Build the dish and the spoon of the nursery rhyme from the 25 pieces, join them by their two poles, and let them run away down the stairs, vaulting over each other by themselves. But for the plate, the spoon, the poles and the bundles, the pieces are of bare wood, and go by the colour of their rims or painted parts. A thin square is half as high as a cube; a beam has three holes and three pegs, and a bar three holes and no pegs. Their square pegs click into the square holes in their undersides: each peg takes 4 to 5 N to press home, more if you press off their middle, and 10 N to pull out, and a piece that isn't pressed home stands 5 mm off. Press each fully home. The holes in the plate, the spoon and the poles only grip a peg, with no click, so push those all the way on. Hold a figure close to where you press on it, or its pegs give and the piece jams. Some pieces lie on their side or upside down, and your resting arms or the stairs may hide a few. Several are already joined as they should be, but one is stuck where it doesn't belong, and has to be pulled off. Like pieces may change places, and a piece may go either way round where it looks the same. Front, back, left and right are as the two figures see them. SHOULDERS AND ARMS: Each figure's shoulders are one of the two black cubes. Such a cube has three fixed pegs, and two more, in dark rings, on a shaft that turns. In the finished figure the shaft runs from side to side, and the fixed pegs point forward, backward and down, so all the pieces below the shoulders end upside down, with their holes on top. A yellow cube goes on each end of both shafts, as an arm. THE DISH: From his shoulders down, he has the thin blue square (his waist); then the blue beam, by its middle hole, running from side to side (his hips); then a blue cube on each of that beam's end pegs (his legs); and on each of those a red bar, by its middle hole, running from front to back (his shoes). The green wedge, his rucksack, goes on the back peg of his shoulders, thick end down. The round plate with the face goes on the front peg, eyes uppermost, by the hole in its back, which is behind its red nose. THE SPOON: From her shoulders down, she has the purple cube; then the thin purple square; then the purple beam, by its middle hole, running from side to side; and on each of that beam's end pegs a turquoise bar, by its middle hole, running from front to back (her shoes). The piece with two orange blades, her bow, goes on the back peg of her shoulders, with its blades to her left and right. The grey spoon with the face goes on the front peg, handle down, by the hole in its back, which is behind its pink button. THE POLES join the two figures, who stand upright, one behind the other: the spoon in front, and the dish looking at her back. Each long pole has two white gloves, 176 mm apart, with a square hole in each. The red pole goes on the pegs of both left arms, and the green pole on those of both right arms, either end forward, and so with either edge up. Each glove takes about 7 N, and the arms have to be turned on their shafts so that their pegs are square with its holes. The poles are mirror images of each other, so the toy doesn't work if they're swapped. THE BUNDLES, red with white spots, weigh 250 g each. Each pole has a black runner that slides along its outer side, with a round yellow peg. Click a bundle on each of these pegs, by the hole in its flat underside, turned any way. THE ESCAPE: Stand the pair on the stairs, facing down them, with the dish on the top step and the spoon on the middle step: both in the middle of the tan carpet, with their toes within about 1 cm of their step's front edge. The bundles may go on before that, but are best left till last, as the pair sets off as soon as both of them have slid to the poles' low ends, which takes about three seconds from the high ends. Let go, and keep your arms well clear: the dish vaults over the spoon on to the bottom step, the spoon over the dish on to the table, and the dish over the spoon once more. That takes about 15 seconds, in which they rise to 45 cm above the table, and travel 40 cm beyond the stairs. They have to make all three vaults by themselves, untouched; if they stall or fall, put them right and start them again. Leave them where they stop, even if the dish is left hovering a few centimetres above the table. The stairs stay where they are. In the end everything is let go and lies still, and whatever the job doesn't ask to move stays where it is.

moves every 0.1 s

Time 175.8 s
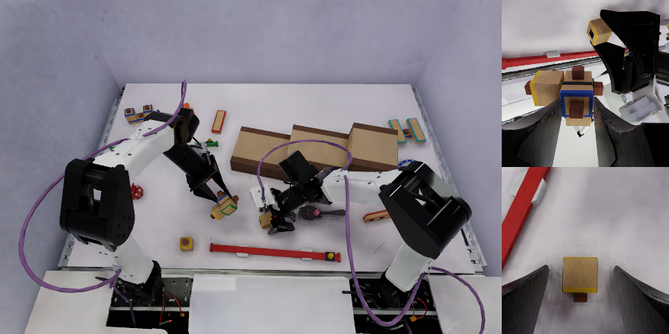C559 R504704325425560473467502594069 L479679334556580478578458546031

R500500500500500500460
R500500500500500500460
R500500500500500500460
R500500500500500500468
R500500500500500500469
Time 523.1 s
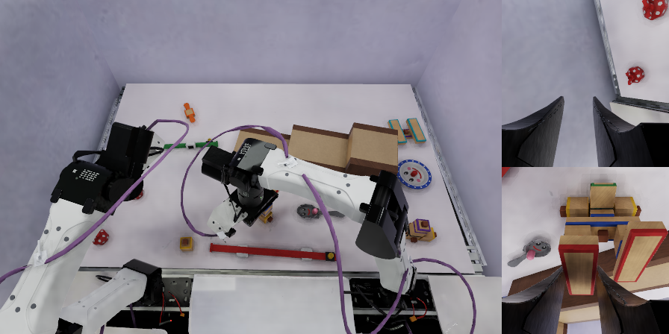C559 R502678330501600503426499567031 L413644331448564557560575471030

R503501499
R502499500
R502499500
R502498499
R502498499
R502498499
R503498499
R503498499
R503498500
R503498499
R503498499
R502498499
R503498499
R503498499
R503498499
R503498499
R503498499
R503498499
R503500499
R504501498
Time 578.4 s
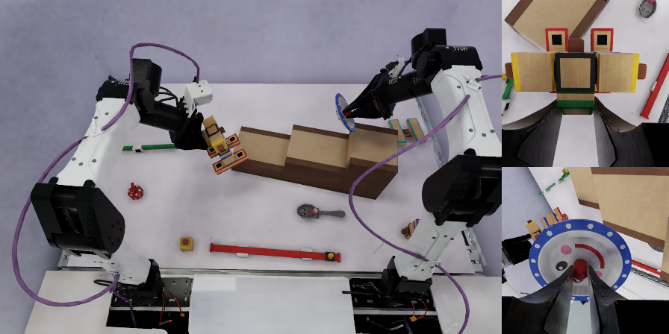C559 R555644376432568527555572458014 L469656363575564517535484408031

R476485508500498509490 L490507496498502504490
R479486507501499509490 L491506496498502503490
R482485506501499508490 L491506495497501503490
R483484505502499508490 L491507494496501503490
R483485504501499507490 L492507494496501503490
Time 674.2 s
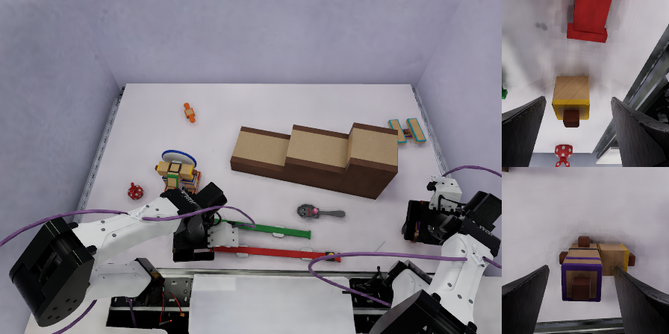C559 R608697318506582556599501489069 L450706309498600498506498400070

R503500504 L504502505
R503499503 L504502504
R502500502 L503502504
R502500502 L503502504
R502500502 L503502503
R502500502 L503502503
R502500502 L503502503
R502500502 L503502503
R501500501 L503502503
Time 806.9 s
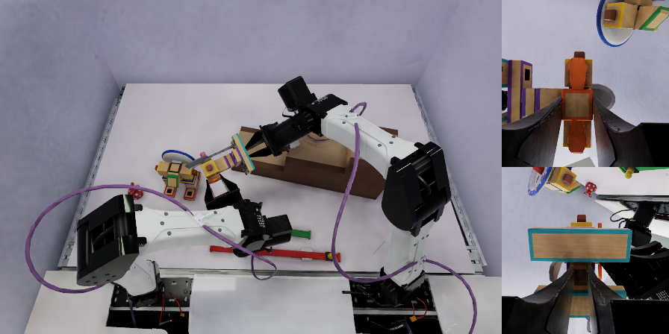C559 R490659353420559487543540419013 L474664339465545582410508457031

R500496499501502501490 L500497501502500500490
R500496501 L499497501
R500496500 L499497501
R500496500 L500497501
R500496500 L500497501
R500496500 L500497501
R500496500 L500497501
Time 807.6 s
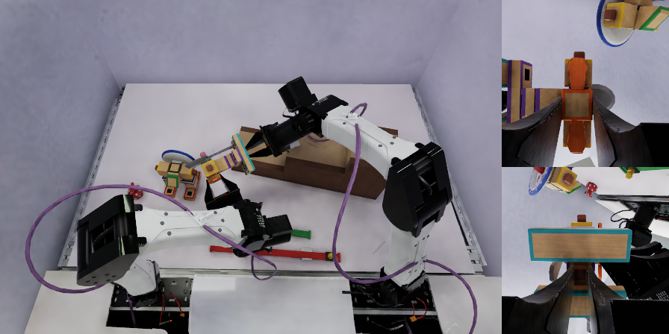C559 R490659353420559488543541419013 L474664339465545582410508457031

R500496500 L500497501
R500496500 L500497501
R500496500 L500497501
R500496500 L500498501
R500497500 L500498501
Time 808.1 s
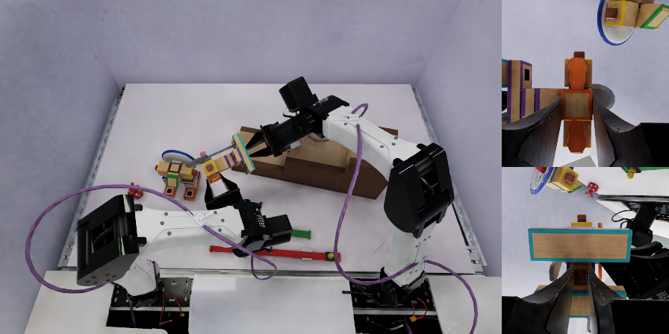C559 R490659353420559489542542419013 L474663339465544583410508457031

hold
hold
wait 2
R499500500500500500516
R499500500500500500516
R499500500500500500515
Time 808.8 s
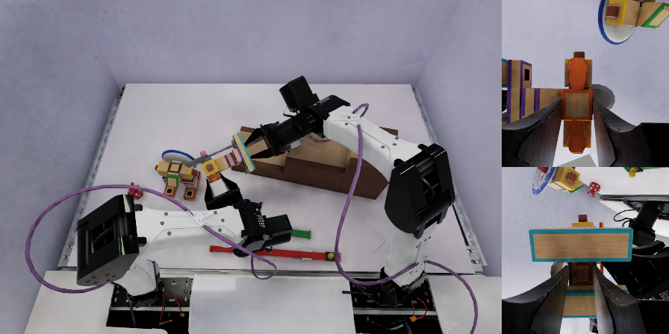C559 R490658354420559489541541418026 L474663339465543583410508457031

hold
hold
hold
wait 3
R502500501
R504498504
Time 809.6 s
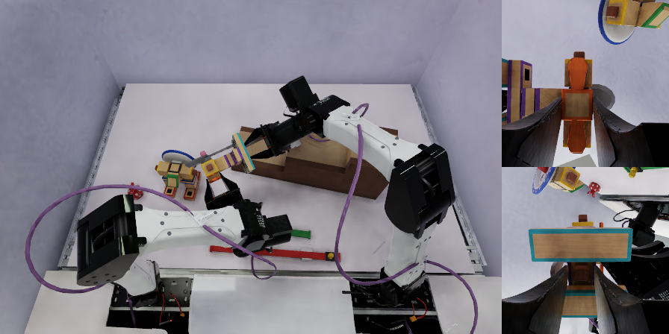C559 R490658354420559489541541419027 L474663339465543583410509457031

R509496508
R514493513
R523488522
R530486530500502500500 L498501499
R539485534504506500500 L498503499497500499490
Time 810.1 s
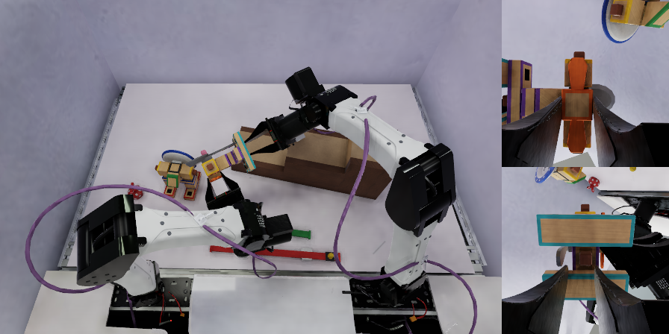C559 R495653356419558489542545421027 L475663339466542584410511458031

R544488531508509499500 L499504499497501497490
R534495521506507498500 L499504499497501497490
R527493507511509498500 L500505499497502493490
R522492498516512498500 L501505499497503490490
R521495493520516498500 L505508500496505484490
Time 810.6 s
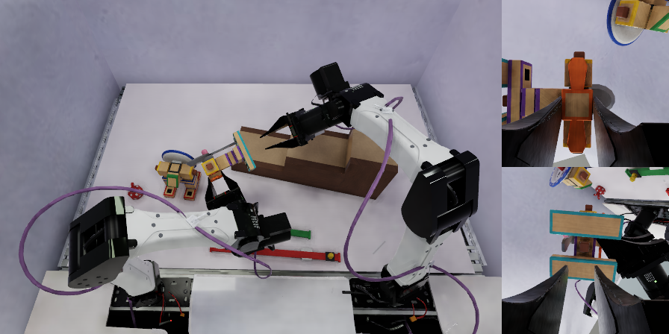C559 R506651356419559500537551422027 L475662340471542586410517461031

R518491496524519499500 L509509502496506480490
R512488500527520501500 L513513504494507476490
R511491503526522502500 L517517507494508475490
R511493505525524502500 L521521509493508473490
R512492506524525502500 L525522511493510473490
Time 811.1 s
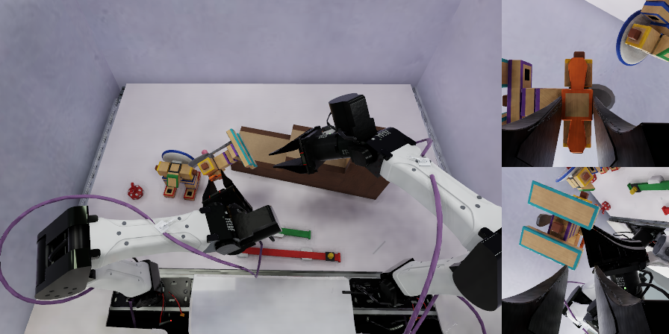C559 R510649343421556526527569433027 L477664341486548586414537466031

R512488507525526503500 L530522512493511471490
R513485507526526504500 L534520512495512470490
R515484508525526505500 L537515511496512470490
R515483511522525505500 L538510510498512472490
R515484515519523505500 L537506508498512474490
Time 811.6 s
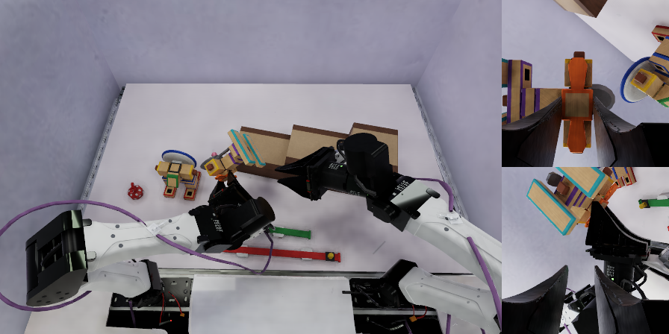C559 R513646333426544550516585450027 L482670344505552585423556470031

R513485519516521505500 L533502506499511477490
R512489520513519505500 L530499505499510479490
R511490519511517504500 L528497504500509481490
R510490518510515504500 L526497503500509483490
R510488516510515504500 L524497502500509484490
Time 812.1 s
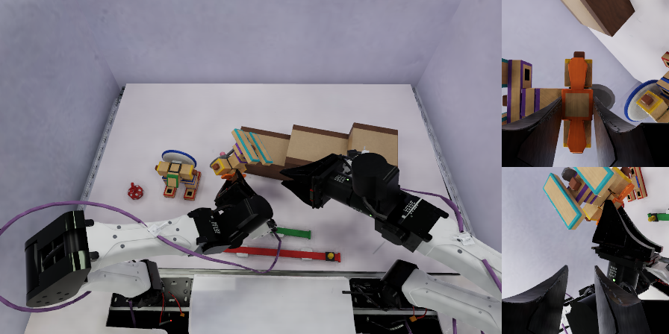C559 R515644331430535562511591460027 L487671346515550585430566474031

R510489515510514505500 L523498502500509484490
R510490515509513504500 L523497502500509485490
R509491518507512504500 L521496502499508486490
R507491520505512503500 L520495502499507488490
R505493520504511503500 L518495501499507489490
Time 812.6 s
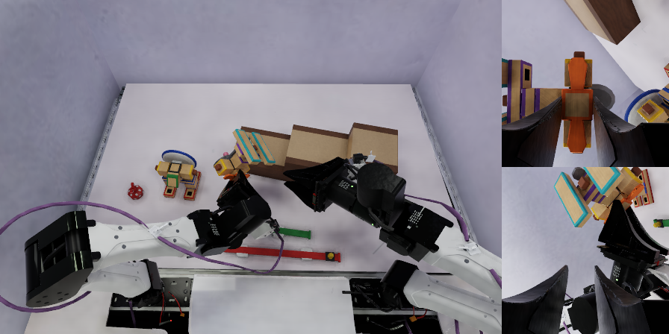C559 R517643330432530567507594465027 L489671346520548585433571476031

R504494519503510502500 L517496501499507490490
R504494519503509502500 L517496501498507491490
R504495519503509503500 L516497501498507491490
R504494518503509503500 L516497500498507491490
R504495518503509503500 L516497500498507491490
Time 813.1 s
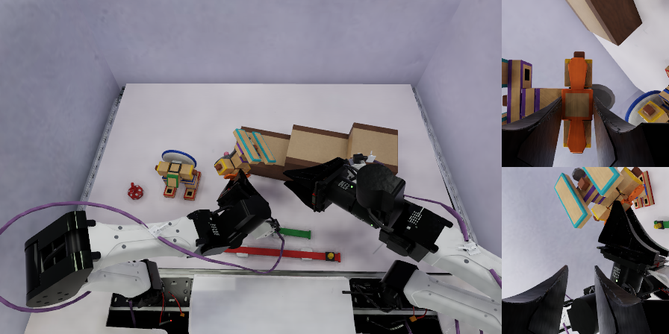C559 R517643330432530568507594466027 L489671346521548585434571476031

R504495518503509502500 L516497500498507492490
R504495518502508502500 L515497500498507492490
R504494518502508502500 L515497500498507492490
R504494518502508502500 L515497500498506492490
R504494518502508502500 L515497500498506492490
R504494518502508502500 L515497500498507492490
R504494518502508502500 L515497500498507492490
R504493516503507503500 L515497500498507492490
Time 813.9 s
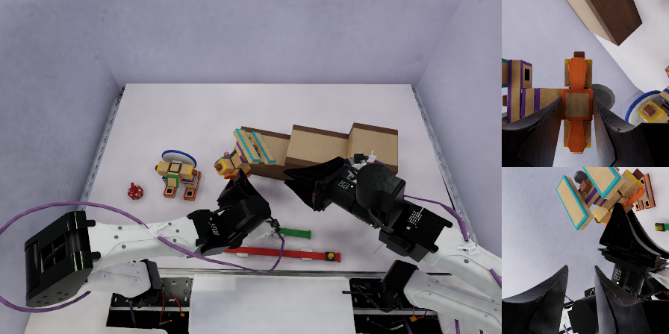C559 R517642331434529569506594467027 L489671346521548585434571476031

R503492513503506503500 L515497500498506492490
R502494509502504503500 L515497500498506492490
R501496505501503502500 L515497500498506492490
R501498504 L515497501498507492490
R502499503 L515497501498507492490
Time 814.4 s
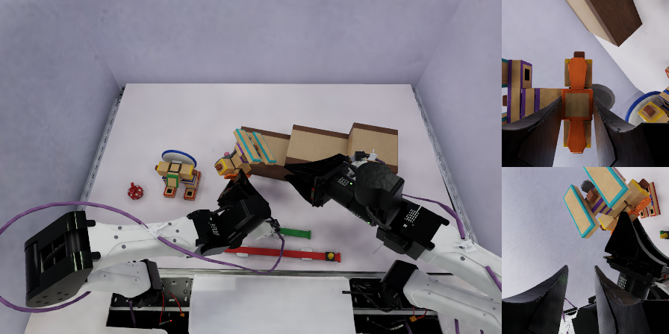C559 R517641333436527572504595468027 L490671346521548585434571476031

R501499503 L515497501499506492490
R501499502 L514496500499505492490
R501499502 L513497500499505493490
R501499502 L513497500499505493490
R501499502 L513497500499505494490
R501499502 L513497500499505494490
R501499502 L513497500499505493490
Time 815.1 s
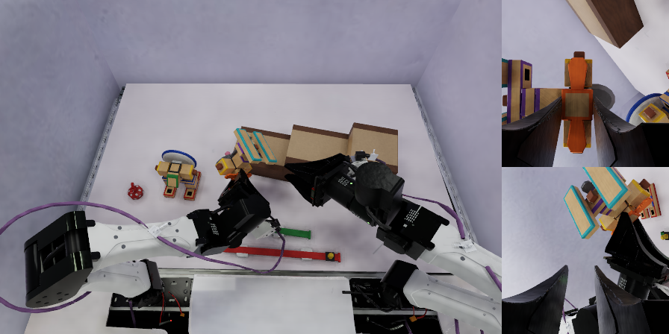C559 R517641334436527572504595468027 L490671346522548585435572476031

L513497500499505493490
L513497500499505493490
L513497500499505493490
L513497500499505494490
L511498500499505494490
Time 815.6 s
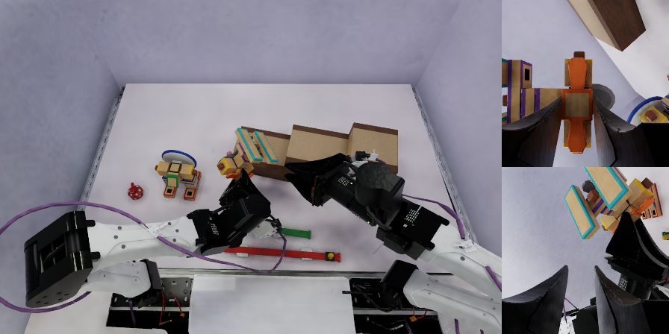C559 R517641334436526572503595468027 L491671346525548584436574477031

L509498500499504496490
L506499500499503497490
L505499500499503498490
L504499500499502498490
L504499500499502498490
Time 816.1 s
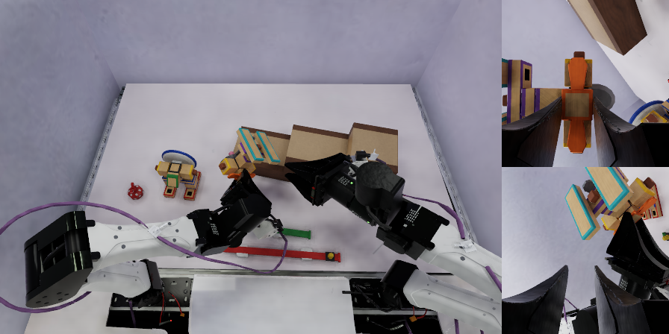C559 R517641334437526573503595468027 L492671346526548584437574477031

L504499500
L504499500
R506498490506503501500 L512496500501504491490
R513495481513506503500 L520493499503507485490
R521493474518510505500 L526490498505509479490
R524488472521511507500 L530487496506511476490
R522488487520515508500 L531481494507511474490
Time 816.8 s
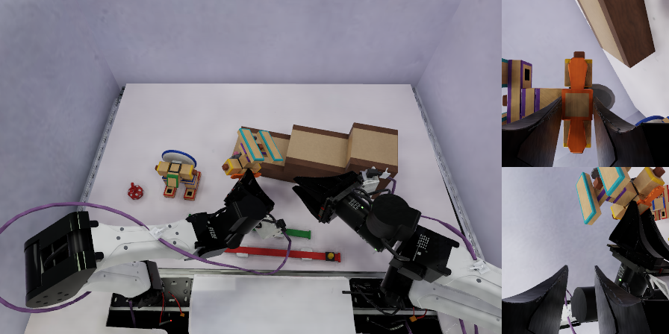C559 R522639324439510579495599484027 L496670346536541584448583482031

R520491500518517508500 L533476492508512472490
R508497513512514504500 L531476490508512474490
R502496517508510503500 L527477490507511476490
R495491517506506502500 L523480491506510480490
R492495513504503501500 L521483492505509483490
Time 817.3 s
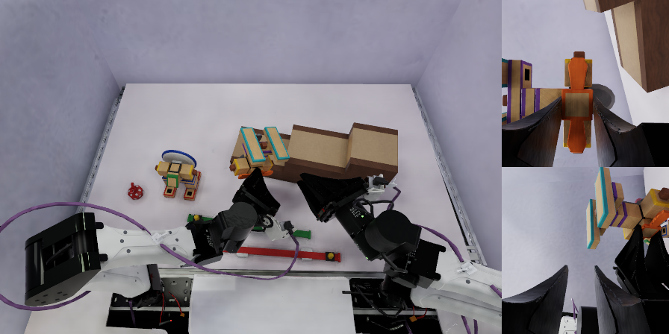C559 R524638328450497587488599497027 L502664343551523583469595492031

R492497509 L519486492504508486490
R493496506 L517489492503508487490
R493496505 L517491491502508489490
R493497503 L515495492502508490490
R493498500501497498500 L515495492501508491490
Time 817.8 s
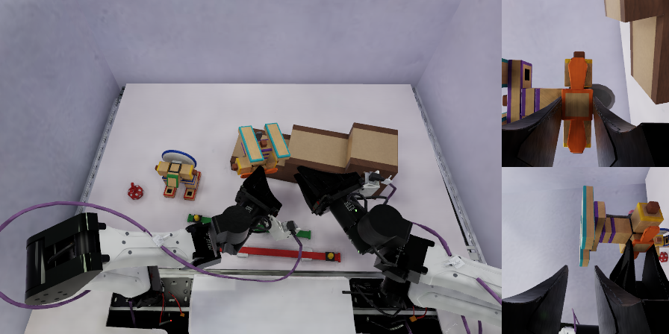C559 R523639332453496588487599498027 L504659342555514582480598497031

R494497498501497498500 L514497492501508492490
R496496497502497498500 L514498493501508493490
R496495497502497499500 L513499493500507495490
R496495497502497499500 L512501494500507496490
R496496497501497499500 L512501494500506497490
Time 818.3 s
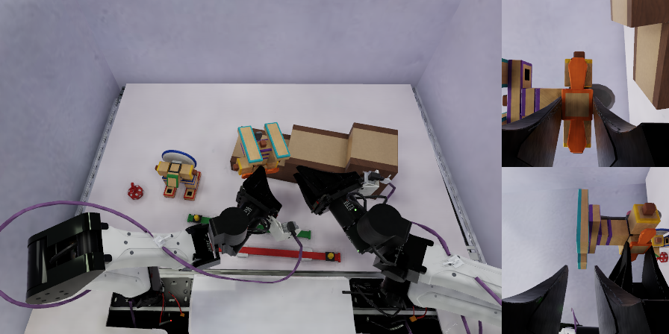C559 R523638332453495588486599498027 L505658341557510582484599498031

R495497497501497498500 L512502495500506497490
R495497497501497498500 L512502495499506498490
R495497497501497498500 L511503495499506498490
R495497497501497498500 L511502495499506498490
R495497497501497498500 L511502495499506498490
R495497497501497498500 L511502495499506499490
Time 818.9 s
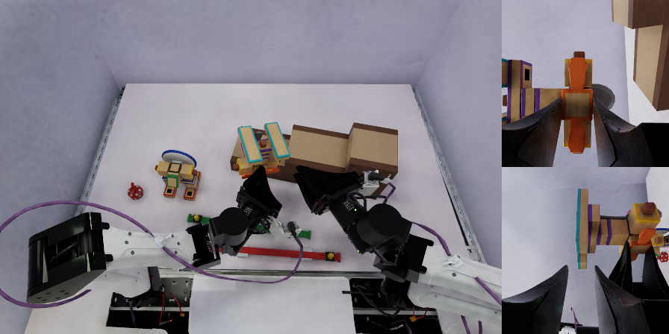C559 R523638332453495588487599498027 L505658341557510581485599498031

R496497497501497498500 L511502495499506499490
R497497498 L511502495499506499490
R498497498 L511502495499506499490
L511502495499506499490
L510502495500506499490
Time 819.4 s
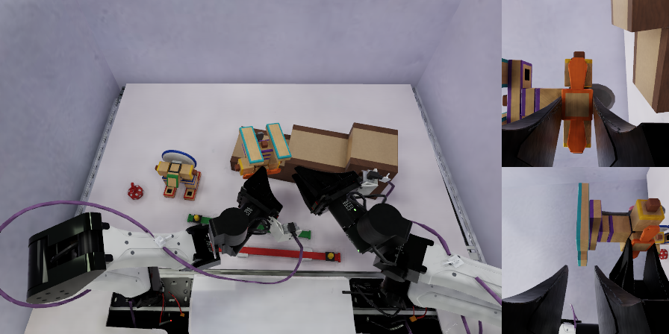C559 R522638331451495587487599499027 L506658341559510580486599498031

L508502497500504499490
L505501498
L502500499
hold
hold
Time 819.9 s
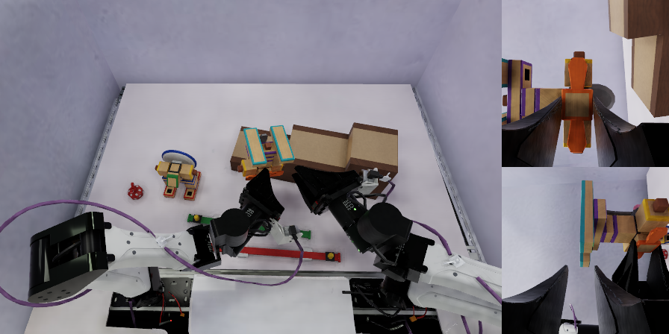C559 R522638331451495587488599499027 L508659340561511579485599498031

hold
hold
hold
hold
hold
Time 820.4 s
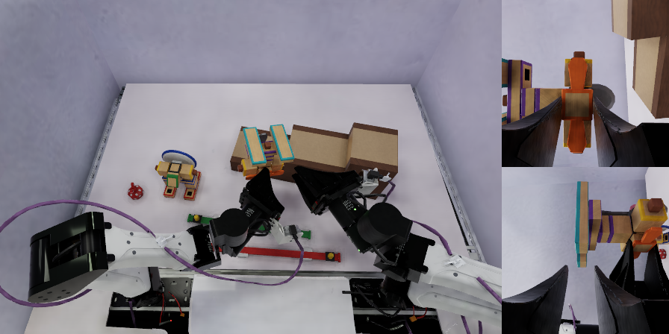C559 R522638331451496587489599499027 L508658340561509579487599499031

L500502500
L500503500
L500502500
hold
hold
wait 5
